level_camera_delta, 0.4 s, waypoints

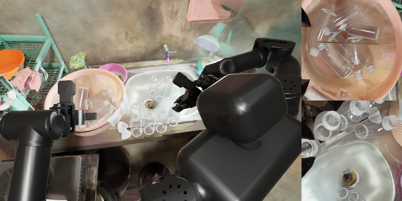R 138 795 538, -44 88 18, 37 -1 93, 28. L -269 699 419, -4 83 55, 100 1 6, 80. Camera 972, 1 81 58, 100 -2 0

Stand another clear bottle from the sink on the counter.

R502515480499499500497 L499500500500501500499
